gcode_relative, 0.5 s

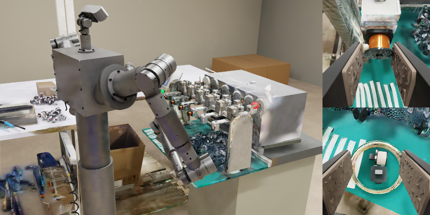R 380 -118 75, 70 12 -70, 17 -99 -1, 46. L 546 284 227, 69 -15 -71, -21 -98 0, 27. Camera -563 -1214 843, 55 76 -34, 81 -59 0

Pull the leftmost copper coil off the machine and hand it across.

T2 G91 G1 X-6.4 Y-0.6 Z-0.5 A-0.4 B-0.1 C-0.1 S0.0
